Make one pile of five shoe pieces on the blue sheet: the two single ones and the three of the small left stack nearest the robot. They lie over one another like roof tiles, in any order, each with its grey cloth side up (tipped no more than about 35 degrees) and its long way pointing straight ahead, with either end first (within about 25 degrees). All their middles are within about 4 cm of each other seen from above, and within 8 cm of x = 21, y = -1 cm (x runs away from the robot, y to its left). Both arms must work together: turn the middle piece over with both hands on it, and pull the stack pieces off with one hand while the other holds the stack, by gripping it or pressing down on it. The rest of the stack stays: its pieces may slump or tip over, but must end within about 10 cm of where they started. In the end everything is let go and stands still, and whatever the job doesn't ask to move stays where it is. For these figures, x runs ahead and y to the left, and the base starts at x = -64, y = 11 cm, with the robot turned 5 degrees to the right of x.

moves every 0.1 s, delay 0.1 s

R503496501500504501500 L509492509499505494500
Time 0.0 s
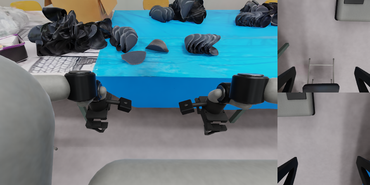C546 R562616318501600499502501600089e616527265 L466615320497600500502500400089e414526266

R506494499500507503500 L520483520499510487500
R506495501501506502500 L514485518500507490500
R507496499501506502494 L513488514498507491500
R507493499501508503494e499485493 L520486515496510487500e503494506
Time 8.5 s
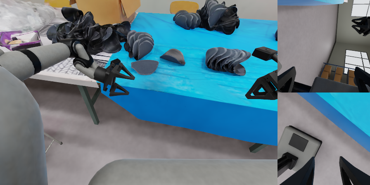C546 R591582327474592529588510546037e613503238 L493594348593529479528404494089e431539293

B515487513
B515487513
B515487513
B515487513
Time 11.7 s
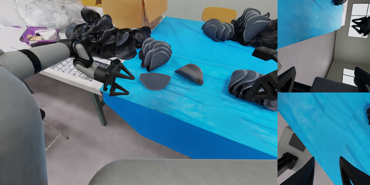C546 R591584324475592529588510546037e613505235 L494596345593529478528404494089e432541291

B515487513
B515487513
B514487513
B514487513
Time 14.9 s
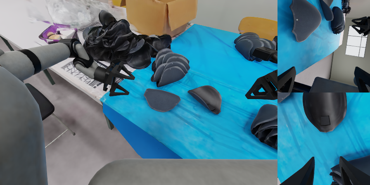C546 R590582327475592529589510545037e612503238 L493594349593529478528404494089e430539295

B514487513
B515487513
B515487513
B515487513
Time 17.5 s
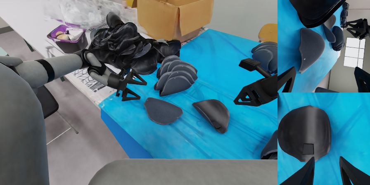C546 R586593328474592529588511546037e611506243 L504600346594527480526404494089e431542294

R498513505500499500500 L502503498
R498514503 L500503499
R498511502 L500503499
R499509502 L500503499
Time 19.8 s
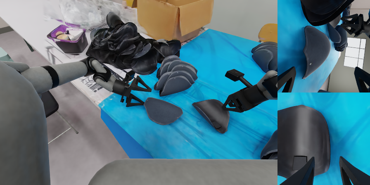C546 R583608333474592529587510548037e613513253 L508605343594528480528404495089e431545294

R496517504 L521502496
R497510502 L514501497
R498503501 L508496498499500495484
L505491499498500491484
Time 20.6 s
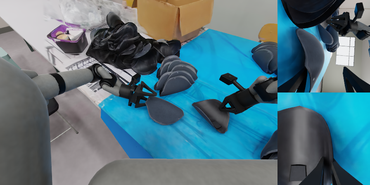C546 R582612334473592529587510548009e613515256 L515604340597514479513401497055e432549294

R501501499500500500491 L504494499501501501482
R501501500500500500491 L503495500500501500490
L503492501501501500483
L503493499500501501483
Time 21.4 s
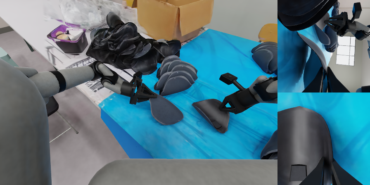C546 R582612334473592529587510548009e613515256 L516600341596515479515401496004e433548294

L502499497
L501499498
L501499498
L501499498
L501499498
hold
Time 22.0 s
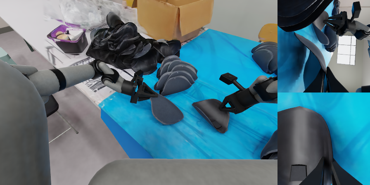C546 R582612334473592529587510548009e613515256 L517600341596516478516401496004e433547294

hold
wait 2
R500486500 L496495494
R500471500 L492489489
R500467500 L490488492500498500496
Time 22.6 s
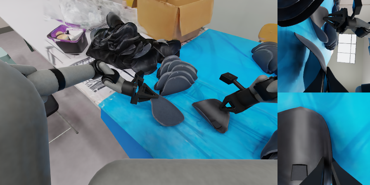C546 R581608334473592528587511548005e613514255 L516598336595516475516401496004e431546293

R494468507502497500496 L495492496500494500496
R484470511502493501500 L503495495500492499496
R476469513502491502500 L505496493500491499496
R472470517503490502500 L506496496501490500496
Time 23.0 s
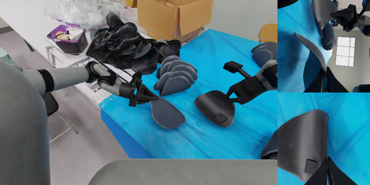C546 R579597338472592529584509553002e612511254 L516596333597516483516401498004e426542289

R471474517502489502499 L508497498501489500496
R470476517502489502499 L509498497500489499496
R479482512502492502499 L505499499500492499496
R481483512502493501499 L505501499500492500496
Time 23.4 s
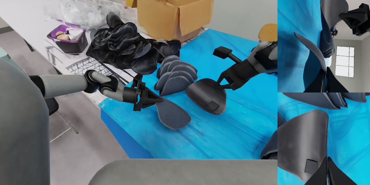C546 R568588344467590528576508564002e611510259 L520595330599515494515401499004e422540284

R477481514501491501499 L508501499500490500496
R471475520503489502499 L512501494499490499496
R478482513502492502499 L507501499500492499496e493508491
R480485511501492501499 L505501500500492500496e493510491
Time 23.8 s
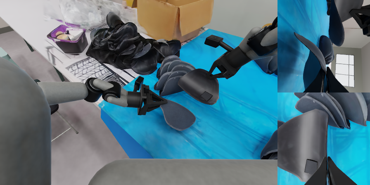C546 R560581350463589527568506573002e609510264 L524595327599515504515401501004e420540281

R477483514501491501499 L507502499500490500496
R470476520503489502499 L510500497499489499496
R477483512502492502499 L506500499499492499496
R479486511502492501499 L506503497499492500496
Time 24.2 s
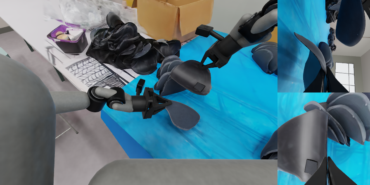C546 R552575356459588525559505580002e606511271 L528595326598514515514401502004e418543278

R477484514502490501499 L507502499500490500496e495514491
R470477519503488502499 L511501494499490499496e496519490
R475483512502492502499 L506504496499493499496
R477485511502492502499 L505502500500492500496
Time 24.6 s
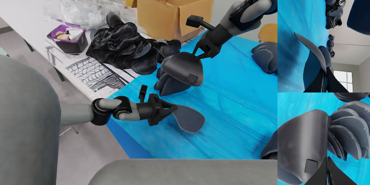C546 R544569362456587522549503587002e603511277 L532595323596513525513401504004e417547276

R474483514502490502499 L507502499500490500496
R470477520503488502499 L511502493499490499496
R474482512502491502499 L508503495499493500496e500519494
R475485511502491502499 L508500497499493500496e501521494
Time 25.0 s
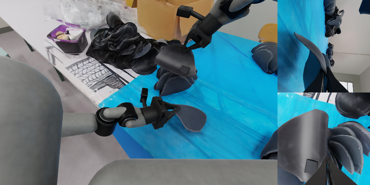C546 R536564368453586519539501592002e598512283 L535596321592514535513401506004e417552274

R473484514503489502499 L509501498500490499496
R469479520504488502499 L511500496500489499496
R474483511502490502499 L509501495499494499496
R475485511502490501499 L508500496499494499496
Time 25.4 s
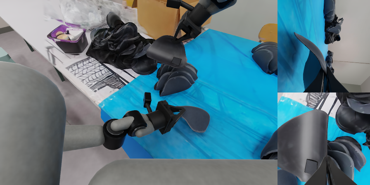C546 R527559375449585516527498596002e592512290 L539596320588513545511401507004e419559273

R473485514502489501499 L508501497500490500496
R469483518503489502499 L512501492499490499496
R471486509502490502499 L510501495499494498496
R477489507502491501499 L507499499499494499496
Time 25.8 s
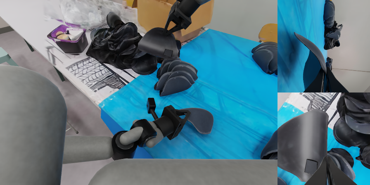C546 R519555381447584512515495599002e584513295 L542595318583512555509401507004e422565273

R481490508502492501499 L505501499500494500496
R484489509501494502499 L506502497499495500496
R484491505501494501499 L504502499499495500496
R486492503501494501499 L502502500500496500496e507503506
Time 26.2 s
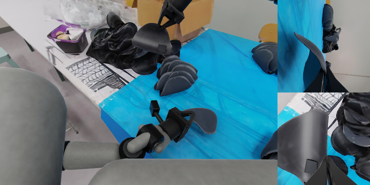C546 R514552385446583510508494599002e579513299 L544594317579511560508401508004e425569274

R488492503501495501499 L502502499500497500496e506500507
R491493502500496501499 L501502502500497500496
R492494501500497501499 L501500504500497499496
R492494501 L500503501500497500496
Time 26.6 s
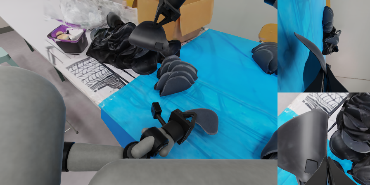C546 R511551387445583508504493600002e575514300 L546595316578512562508401508004e427570275

R492494501501497501499 L500503501500497500496
R492494500501496501499 L501503500
R493494500500497500499 L500502502500497500496e504498506
R495496499 L499503502e503497506
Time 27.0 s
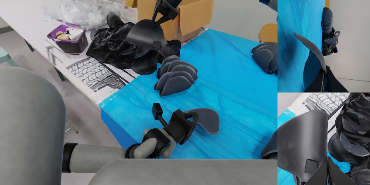C546 R510551388445583508502492600002e573514301 L546595315576512564508401509004e428571276

R496495498 L499501503
R497495498 L498501504
R498495498 L498502504
R498496498 L498502502
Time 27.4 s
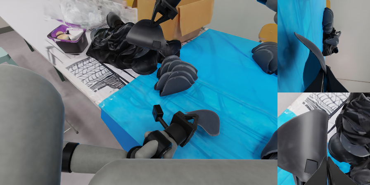C546 R509551388445583507502492600002e573513301 L546595315576512564508401509004e429570277

R498496498 L499501502
R498496499
R498498499
hold
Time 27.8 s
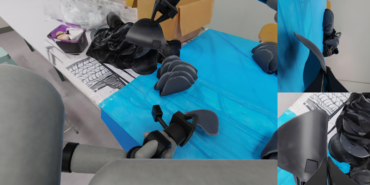C546 R509549388444583507501492600002e573513301 L546596315576512564508401509004e429570277

hold
hold
L500508500500501501496
L499516500
L498520500499501502514
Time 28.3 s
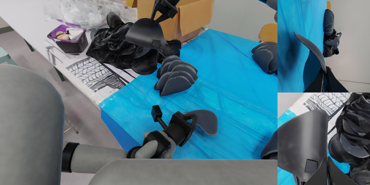C546 R509549388444583507501492600002e572513301 L545599316575512564509401509004e429571277

L499519499497501503500
L498517498493500508513
L498516497490498512500
L499507498494499508500
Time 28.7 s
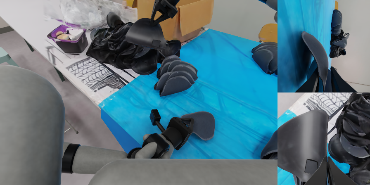C546 R509549388444583507501492600002e572513301 L544606317572525564518403517018e430571278

L501505496494500507518
L499509495492499508518e508488516
L500507496493499508511e509486518
L501501499497500505500
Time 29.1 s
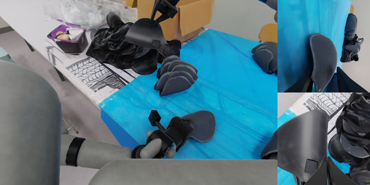C546 R509549388444583507501492600002e572513301 L544609315568537563527407526035e432569282

L499503499497500504521
L498507497495500505521
L498507498495499506512e507491511
L499506498496499506500e509489513
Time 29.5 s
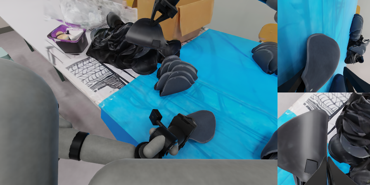C546 R509549388444583507501492600002e572513301 L544610315565544562532410531056e434566285

L499505498496500506500
L499504498497500504500
L499503499
L499502499
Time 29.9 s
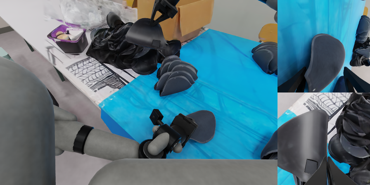C546 R509549388444583507501492600002e572513301 L544611315563549561535413534056e437564288

L499502499
L499502499
L499502499
L499502499
hold
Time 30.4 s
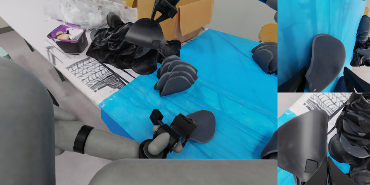C546 R509549388444583507501492600002e572513301 L544611315562550560536413534056e436563288

hold
L491494491
L482486483
L473478487502502500500
L467476497505503499500
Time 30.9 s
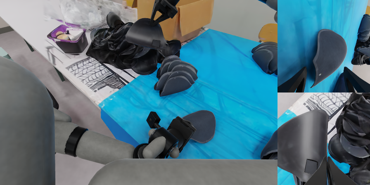C546 R509549388444583507501492600002e572513301 L537608310562551559538414535056e431558285

L466478507507505499500
L467481512507506499500e467452472
L468480517508505498500
L479486512505503499500
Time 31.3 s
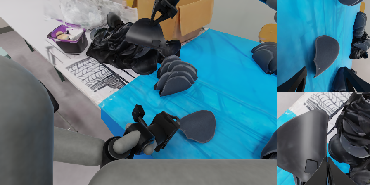C546 R509549388444583507501492600002e572513301 L524601312568546557539411525056e419543276

L481486513505503499495
L480481514506506497495
L470479520508506498500
L480486514506503499500
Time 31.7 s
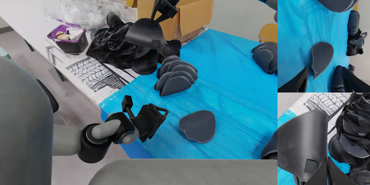C546 R509549388444583507501492600002e572513301 L516595317573540555538409516051e414531267

L483486515506503499500
L481484518506506498500
L473480526508506499500
L482487516505503500500
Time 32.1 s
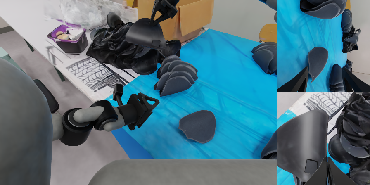C546 R509549388444583507501492600002e572513301 L508589324577535554538408506051e412523261

L486487515505504499500
L485484520506506498500
L478480529508506498500
L486487517505504499500
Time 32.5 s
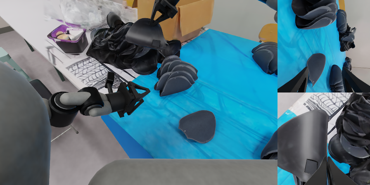C546 R509549388444583507501492600002e572513301 L502584332581530551537407497051e411519258

L488487515504504499493
L485483520506506498493
L479479529508506498500
L488487516505505499500e497504502
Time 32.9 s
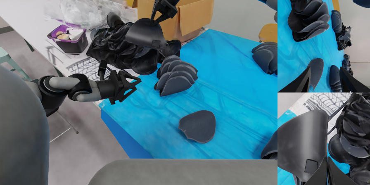C546 R509549388444583507501492600002e572513301 L494579341584525548535407488044e411517258

L492488514504506499500e497507505
L490490516504507498500
L483487525506506498500
L491489517505505499500
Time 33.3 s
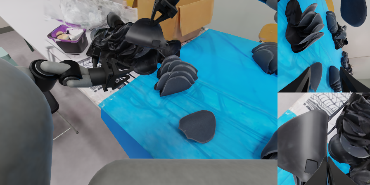C546 R509549388444583507501492600002e572513301 L489573350587521545533408479044e411519261

L495489516504506499500
L493487522505507499500
L489482531507506498500
L496489517504505498500
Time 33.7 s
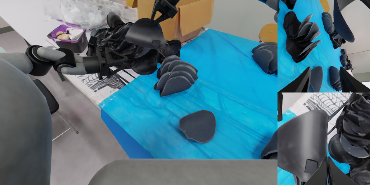C546 R509549388444583507501492600002e572513301 L484567359590517540530409470044e412521267

L498492516503505499494
L495489523504506499494
L493484530506506499500
L499489518504505499500
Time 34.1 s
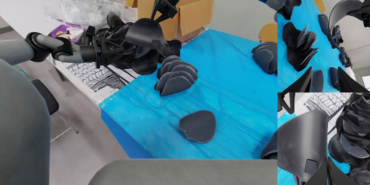C546 R509549388444583507501492600002e572513301 L481563369592514536527411464038e414525274

L501494513503505499500
L499493513503505499500
L497491516503503499500
L500494510502503499500
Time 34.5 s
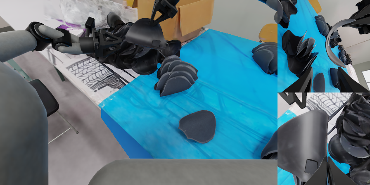C546 R509549388444583507501492600002e572513301 L480561375594512532525412459038e417528280

L501495507502503499500
L500494506501503499500
L500496505
L500496504501502500500
